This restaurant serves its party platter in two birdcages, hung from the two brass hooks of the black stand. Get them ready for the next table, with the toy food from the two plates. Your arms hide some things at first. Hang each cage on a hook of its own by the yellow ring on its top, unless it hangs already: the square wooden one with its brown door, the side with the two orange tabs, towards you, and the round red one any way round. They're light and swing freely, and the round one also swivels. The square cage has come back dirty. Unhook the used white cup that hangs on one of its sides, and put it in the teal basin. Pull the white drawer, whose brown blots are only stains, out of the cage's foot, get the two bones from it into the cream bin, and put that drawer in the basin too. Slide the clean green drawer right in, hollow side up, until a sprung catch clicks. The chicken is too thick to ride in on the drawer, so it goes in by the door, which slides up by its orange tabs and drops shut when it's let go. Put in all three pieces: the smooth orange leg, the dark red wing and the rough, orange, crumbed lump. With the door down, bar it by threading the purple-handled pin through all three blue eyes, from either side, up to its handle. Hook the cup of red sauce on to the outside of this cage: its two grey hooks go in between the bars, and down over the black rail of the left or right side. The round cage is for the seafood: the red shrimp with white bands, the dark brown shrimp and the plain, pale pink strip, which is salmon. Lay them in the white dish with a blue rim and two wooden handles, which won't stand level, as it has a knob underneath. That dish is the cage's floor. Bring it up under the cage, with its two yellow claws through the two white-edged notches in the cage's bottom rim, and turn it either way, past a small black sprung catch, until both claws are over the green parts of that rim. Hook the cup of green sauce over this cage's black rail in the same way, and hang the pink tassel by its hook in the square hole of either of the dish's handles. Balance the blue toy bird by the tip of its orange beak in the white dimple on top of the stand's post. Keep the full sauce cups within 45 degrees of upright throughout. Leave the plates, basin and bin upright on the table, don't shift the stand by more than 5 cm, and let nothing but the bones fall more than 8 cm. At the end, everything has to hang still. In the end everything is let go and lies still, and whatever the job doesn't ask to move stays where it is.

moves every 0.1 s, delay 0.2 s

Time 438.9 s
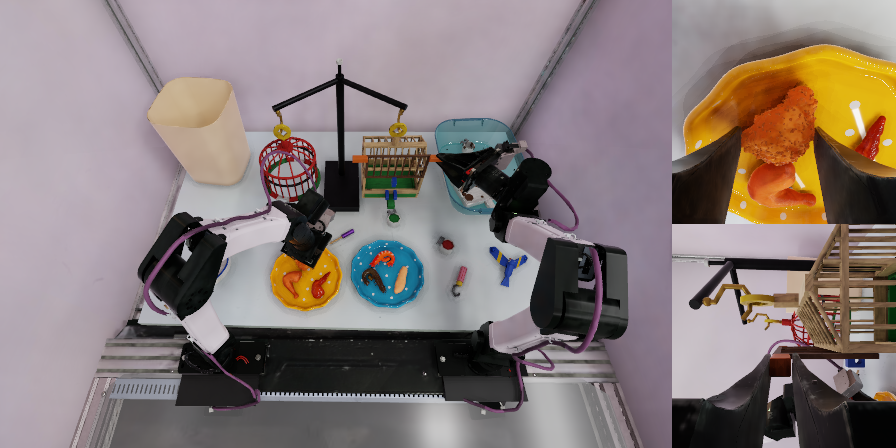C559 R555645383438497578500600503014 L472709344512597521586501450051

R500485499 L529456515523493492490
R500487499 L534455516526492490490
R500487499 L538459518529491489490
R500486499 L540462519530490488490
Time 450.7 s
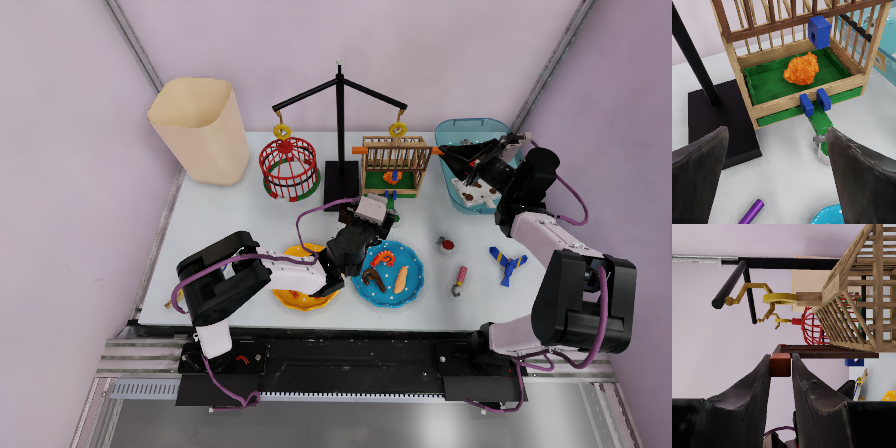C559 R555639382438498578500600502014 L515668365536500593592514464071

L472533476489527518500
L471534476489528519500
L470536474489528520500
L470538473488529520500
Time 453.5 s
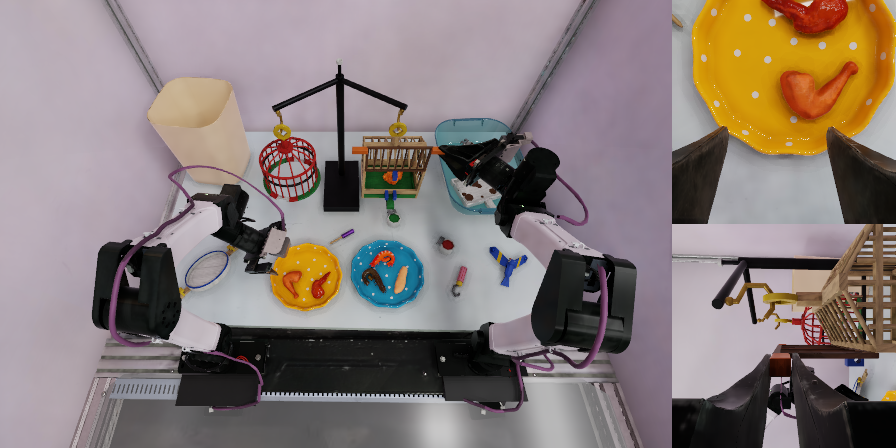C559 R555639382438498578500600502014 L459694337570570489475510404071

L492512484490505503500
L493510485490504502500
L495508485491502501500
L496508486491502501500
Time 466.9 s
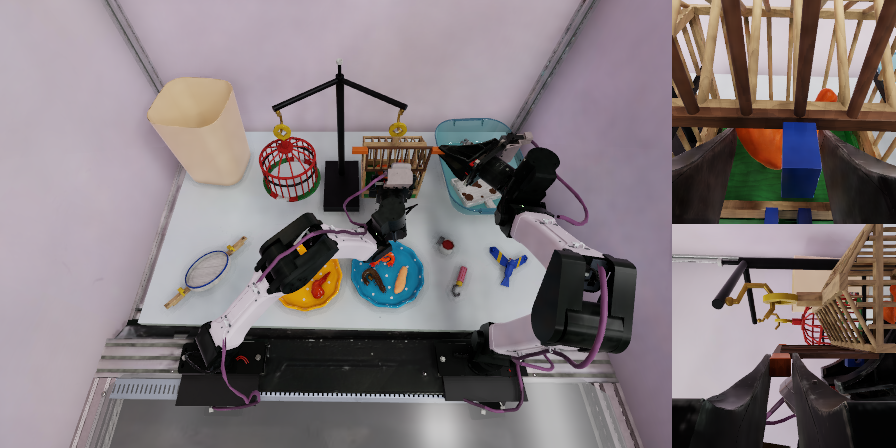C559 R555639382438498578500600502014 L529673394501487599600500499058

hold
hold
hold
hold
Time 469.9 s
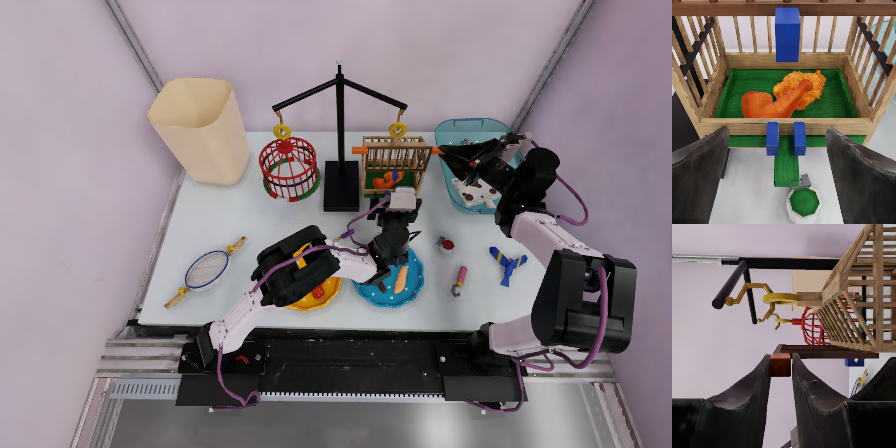C559 R555639382438498578500600502014 L528677378502493600600503498070

L482501472490501497500
L477502472488500496483
L473505473486499496483
L474508477487499498488
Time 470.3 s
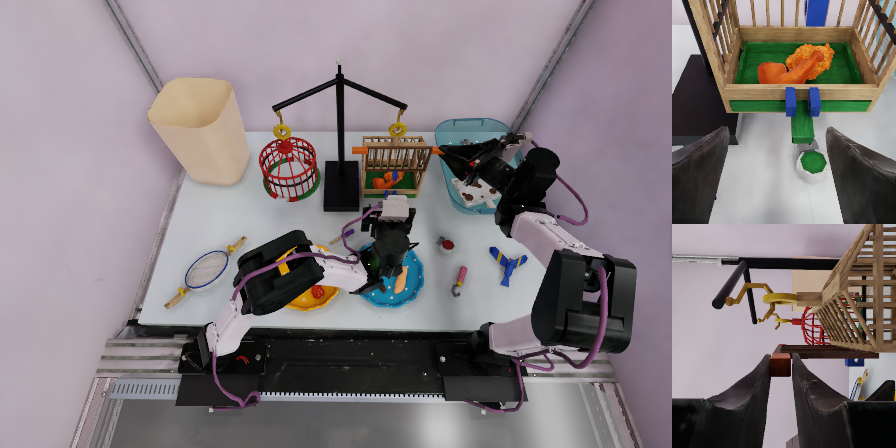C559 R555639382438498578500600502014 L525677369504501600600500496068

L472508474486498497500
L471511471485498497500
L473514474487498499500
L471515471486498499500
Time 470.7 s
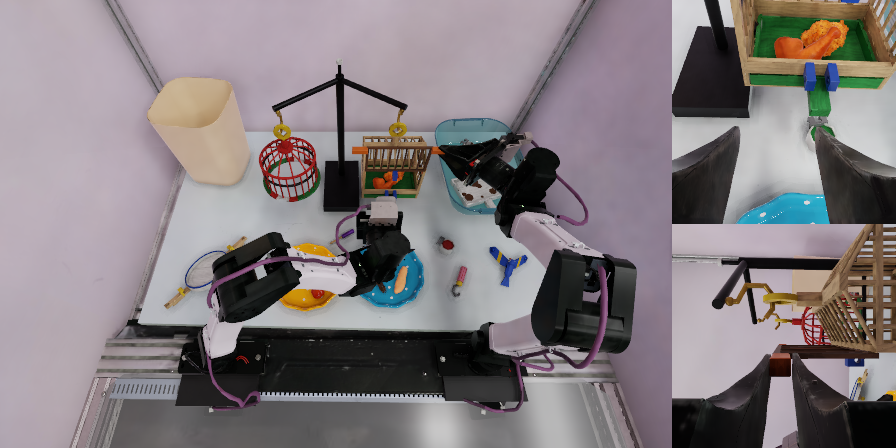C559 R555639382438498578500600502014 L520678364504511599600497497054

L470517469485498498500
L473515473487498499500
L470515470485498499500
L468515468484497499500
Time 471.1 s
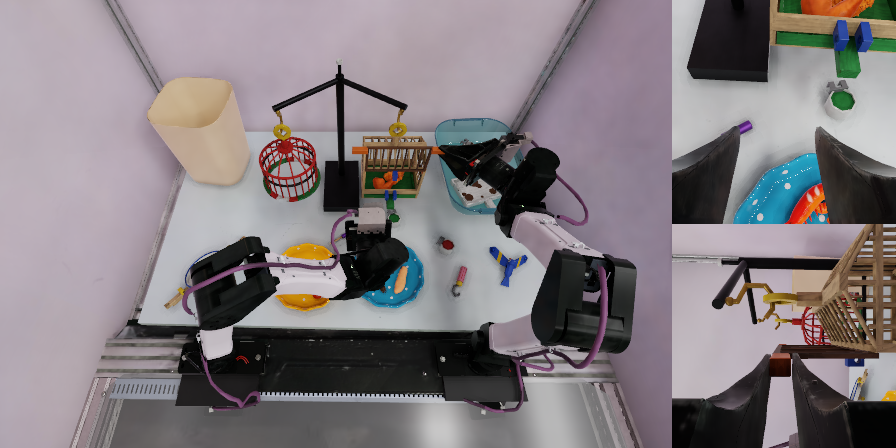C559 R555639382438498578500600502014 L512683356502525597600496499054

L470514471485497500500
L465514467484495500500
L463515465483494500500
L463515466484494500500
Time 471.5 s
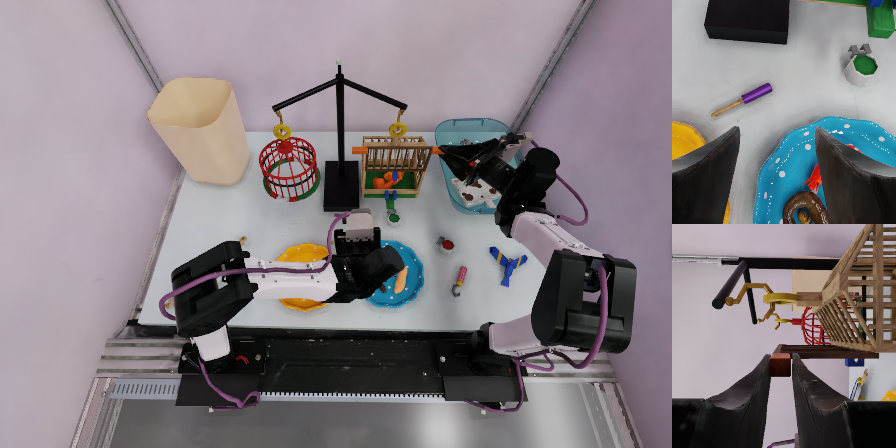C559 R555639382438498578500600502014 L507686349500538593600494502054

L461514463484492500500
L458515461483491500500
L458516461483490501500
L458515459484490502500
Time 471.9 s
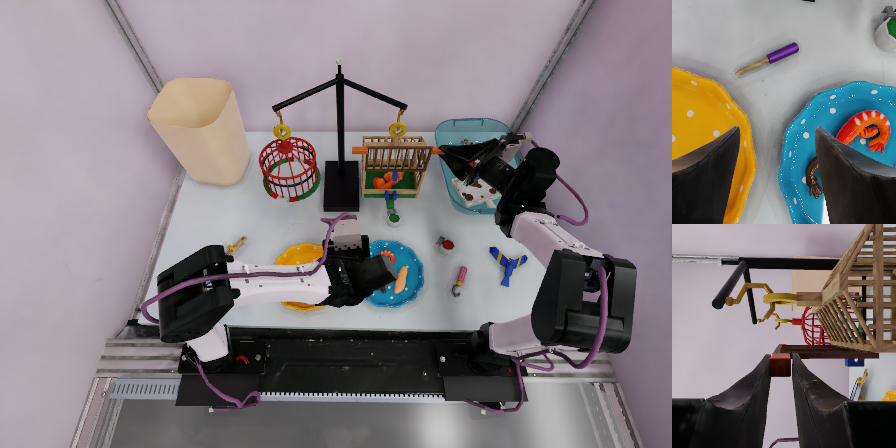C559 R555639382438498578500600502014 L500690341497551586599493508054

L461513461486489502500
L463512463488490503500
L467509470491491503500
L470507475493492503500
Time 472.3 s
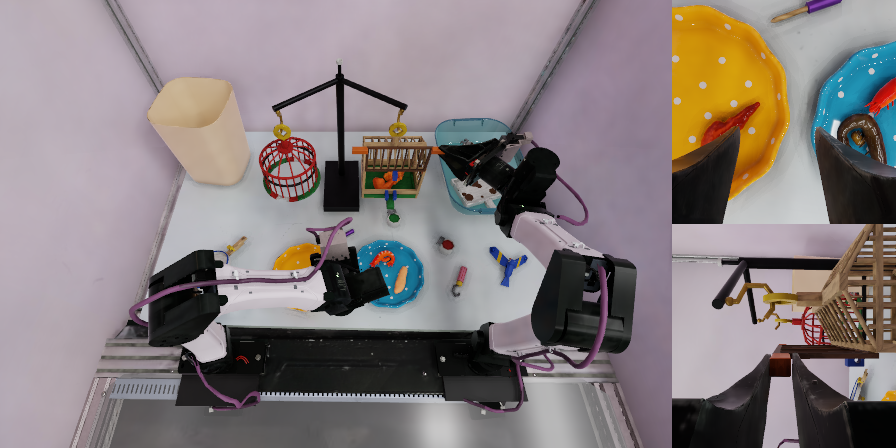C559 R555639382438498578500600502014 L493694330491563577598494516054

L473505479494493503500
L476503481495495503500
L477502484496495503500
L478502485497496503500
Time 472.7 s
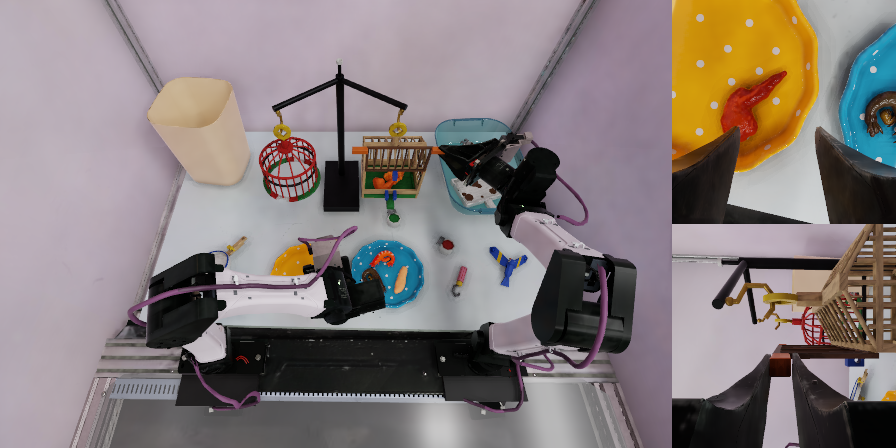C559 R555639382438498578500600502014 L489696324486568572597496522054

L479501488497497503500
L480501488498497503500
L481501488498498503500
L482500489498498504500
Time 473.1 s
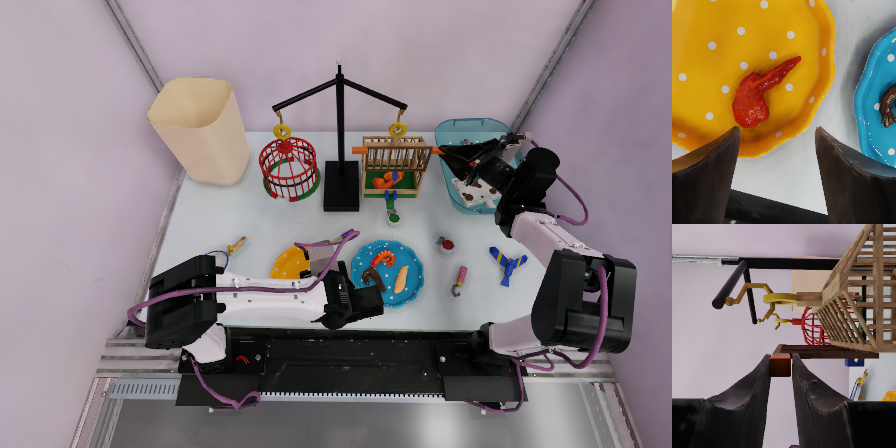C559 R555639382438498578500600502014 L487697321484570569597497526054

L482500491499498504500
L483499494499498504500
L484498496500499503500
L485498496500499503500
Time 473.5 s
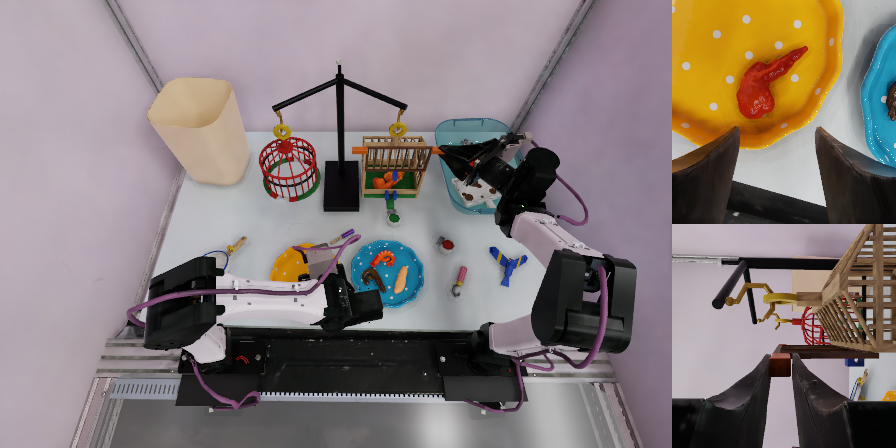C559 R555639382438498578500600502014 L486698319483571568596497527054

L485498497500500503500
L485498497500500504500
L486498497500500503500
L491498498
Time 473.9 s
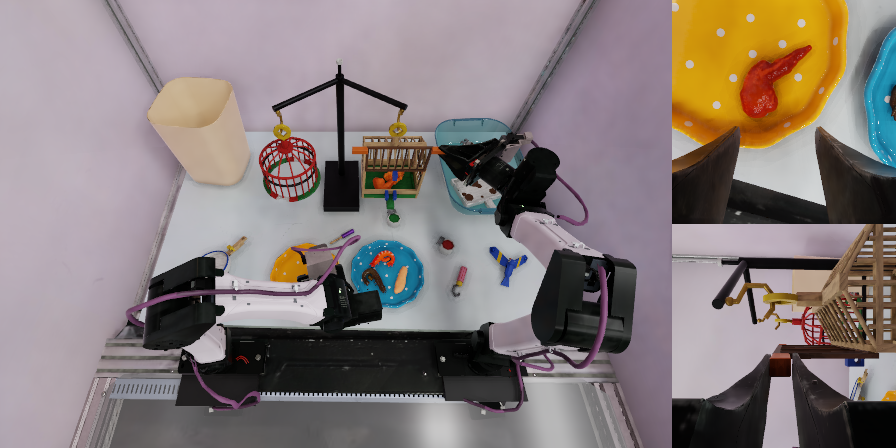C559 R555639382438498578500600502014 L485698318483571568596497527054

L495499499
hold
hold
hold
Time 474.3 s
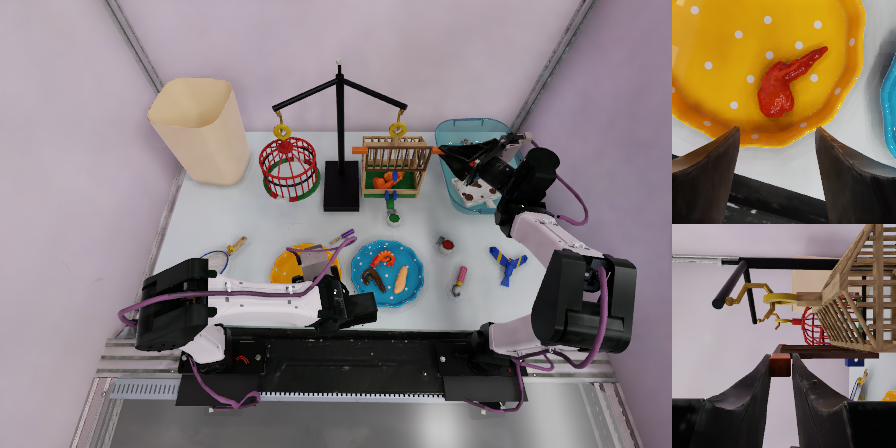C559 R555639382438498578500600502014 L483697317481571568596499527054

hold
L500503503
L499505505
L497511508
L498515511
L499517514
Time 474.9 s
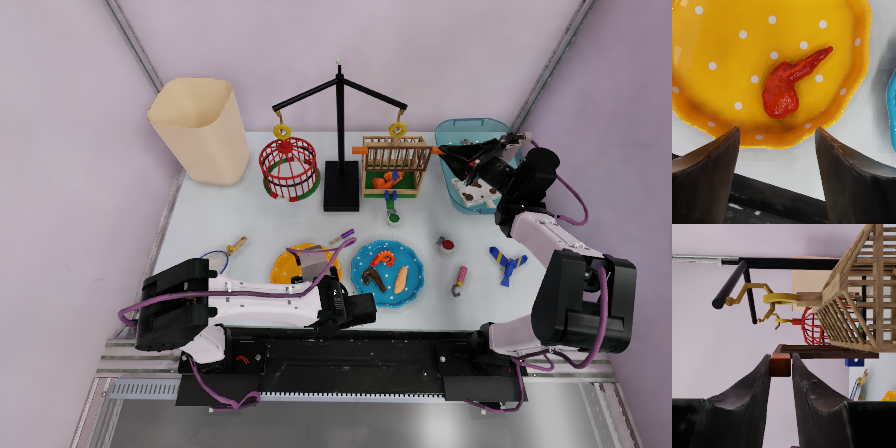C559 R555639382438498578500600502014 L481698317480571567596501527054

L502517515
L504515514
L505513512
L504513511
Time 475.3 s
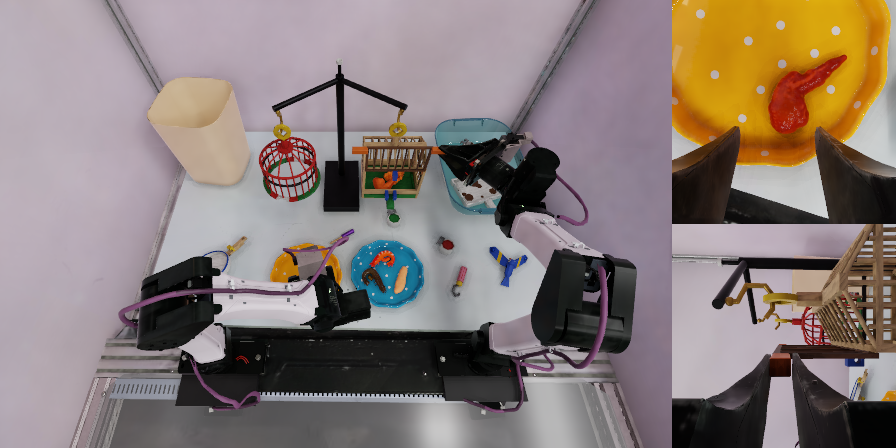C559 R555639382438498578500600502014 L479703319480571567596500528054

L502513510
L501514510
L501512509
L501511508
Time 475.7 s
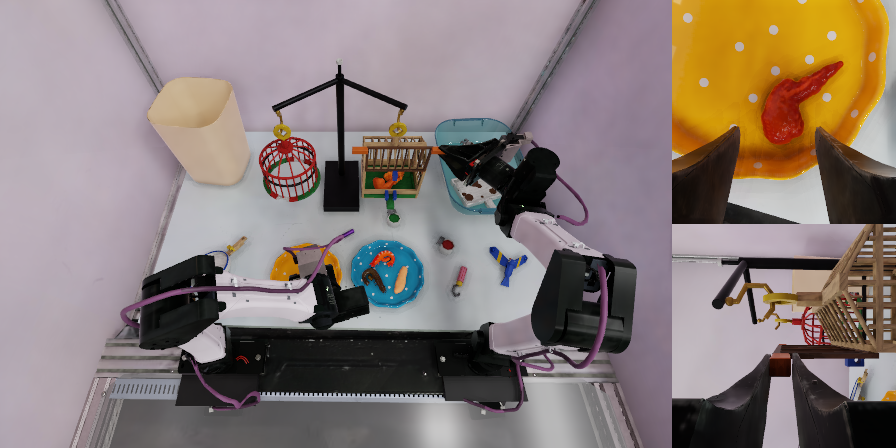C559 R555639382438498578500600502014 L480705321482572567596499528054

L502510508
L501508507
L501507506
L500506505
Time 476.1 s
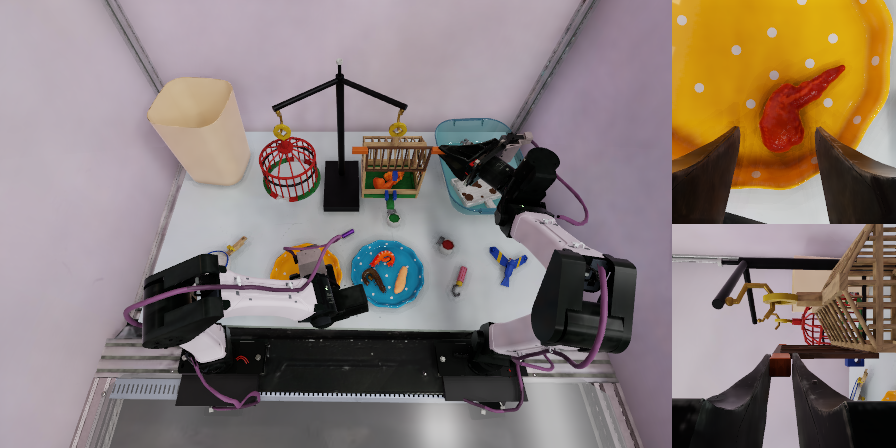C559 R555639382438498578500600502014 L480707322482572567596498527054

L500506505
L500506505
L500505505
L500502503
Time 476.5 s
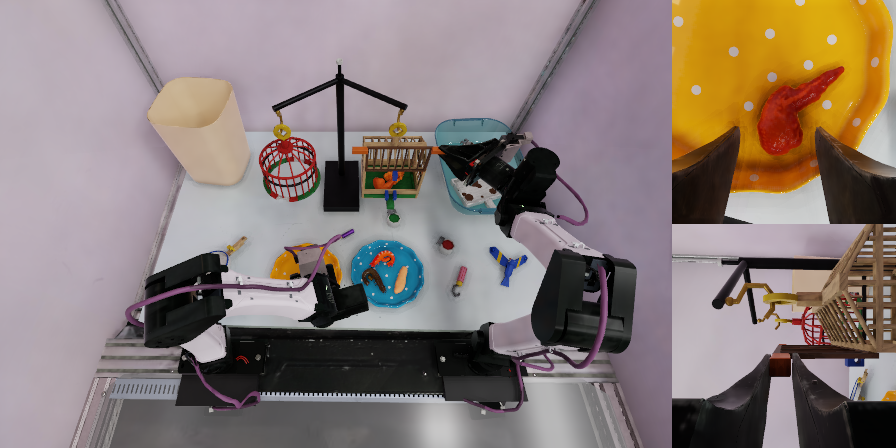C559 R555639382438498578500600502014 L480707323482572568596498527054

L500500502
hold
hold
hold
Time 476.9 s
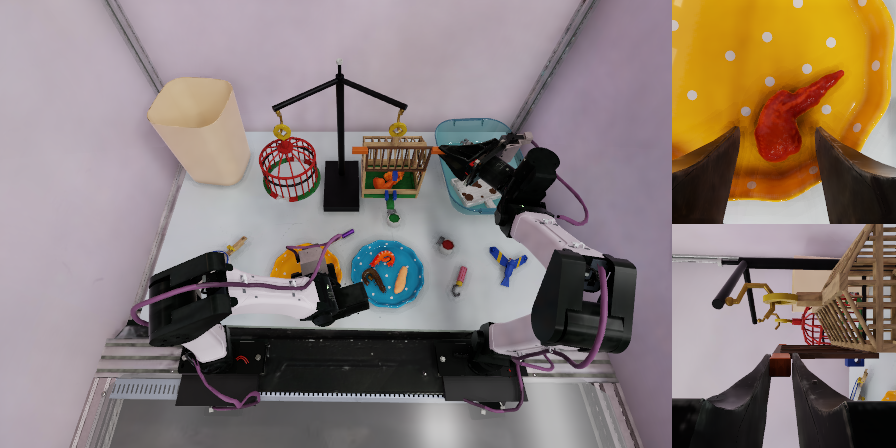C559 R555639382438498578500600502014 L480708324482571568596499527054

L499500500501500501460
L499500500500500501460
L499500500500500500460
L499500499500500500467
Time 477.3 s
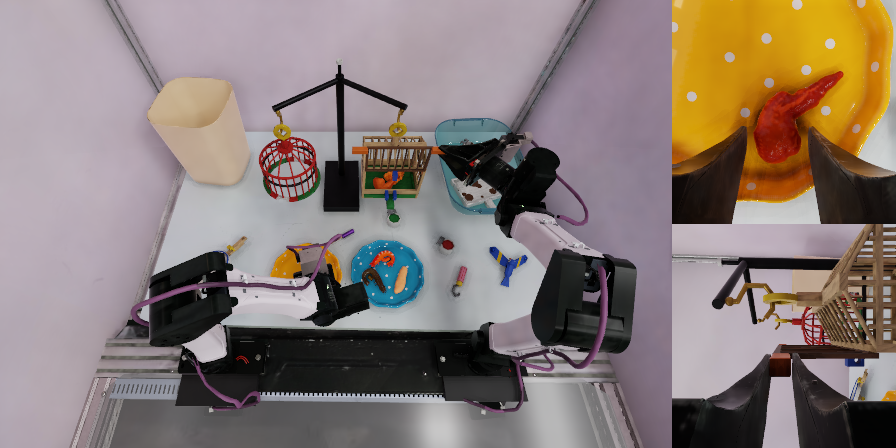C559 R555639382438498578500600502014 L480708324482571568596500527039

L499500499500500500467
L499500499500500500467
L498496499500501501490
L496493499500501502490
L501484503502503501490
L505475507504504500490
L516465518509507497490
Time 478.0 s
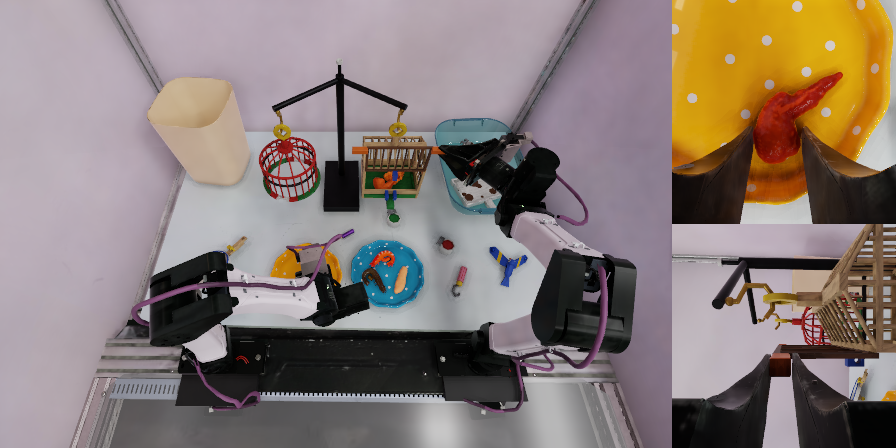C559 R555639382438498578500600502014 L480708324481570568596500526034

L527455528513509492490
L535453537518510490490
L540454541520510488490
L536461535518509489490
